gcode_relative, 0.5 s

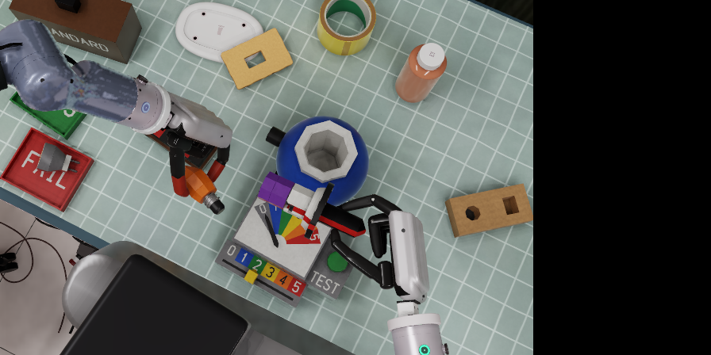R 387 -59 294, -2 100 2, 100 2 6, 25, tips -12 73 144, -28 113 143, -27 76 81, -46 83 80, -63 89 75. L 351 136 235, -69 -48 -55, 72 -36 -59, 34, tips 13 67 143, 28 117 141, 26 80 79, 43 81 74, 61 89 69. Camera 230 -36 1109, 19 10 -98, 47 -88 0

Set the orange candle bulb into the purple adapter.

T1 G91 G1 X-2.4 Y-0.8 Z0.8 A0.4 B-10.2 C0.0 S0.0
T2 G91 G1 X11.9 Y-10.9 Z27.8 A4.5 B11.3 C11.9 S0.0
